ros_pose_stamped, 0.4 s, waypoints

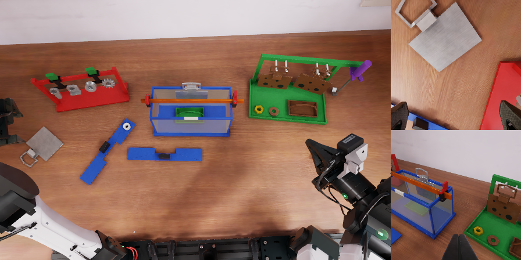R 233 -238 252, 85 48 -21, 50 -87 0, 0. L 344 511 144, 14 -7 -99, 97 22 12, 74. Camera 72 27 797, 35 -1 -94, -4 -100 0
right_pose: {position: {x: 0.2332, y: -0.2376, z: 0.2523}, orientation: {x: -0.751, y: -0.200, z: -0.608, w: 0.160}}
right_gripper: {position: 0.0000}
left_pose: {position: {x: 0.3438, y: 0.5113, z: 0.1441}, orientation: {x: 0.624, y: 0.778, z: 0.016, w: 0.078}}
left_gripper: {position: 0.0737}

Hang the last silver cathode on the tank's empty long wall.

right_pose: {position: {x: 0.2332, y: -0.2375, z: 0.2521}, orientation: {x: -0.751, y: -0.200, z: -0.608, w: 0.160}}
left_pose: {position: {x: 0.3059, y: 0.5559, z: 0.1125}, orientation: {x: 0.429, y: 0.902, z: -0.018, w: 0.038}}
left_gripper: {position: 0.0738}
